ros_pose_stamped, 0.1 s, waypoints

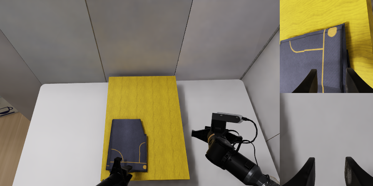R 257 -278 226, 56 -31 -77, -24 -95 21, 29. L 130 53 140, 52 -53 -67, -77 5 -63, 29. Camera -12 15 941, 53 -1 -85, -2 -100 0
right_pose: {position: {x: 0.2571, y: -0.2777, z: 0.2256}, orientation: {x: 0.936, y: -0.084, z: 0.313, w: 0.138}}
right_gripper: {position: 0.0291}
left_pose: {position: {x: 0.1299, y: 0.0528, z: 0.1404}, orientation: {x: -0.560, y: 0.723, z: -0.401, w: 0.046}}
left_gripper: {position: 0.0286}

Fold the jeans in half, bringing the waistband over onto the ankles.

right_pose: {position: {x: 0.2577, y: -0.2772, z: 0.2252}, orientation: {x: 0.937, y: -0.080, z: 0.315, w: 0.132}}
right_gripper: {position: 0.0298}
left_pose: {position: {x: 0.1427, y: 0.0766, z: 0.2067}, orientation: {x: -0.569, y: 0.661, z: -0.487, w: 0.040}}
left_gripper: {position: 0.0301}
